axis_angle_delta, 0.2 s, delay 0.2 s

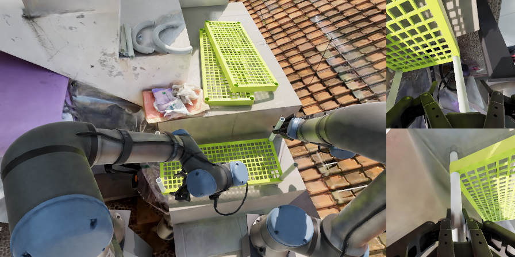R 433 -386 178, 26 67 -70, -94 33 -4, 19. L 167 57 164, 13 70 -70, -99 16 -2, 70. Camera -153 -29 1019, 57 2 -82, 3 -100 0

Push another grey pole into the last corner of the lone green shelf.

right position: -0.1 -0.1 -0.6; gripper: 0.0
left position: 0.0 0.0 0.0; rotation: 0.73 0.40 -0.55 0.1; gripper: 7.0
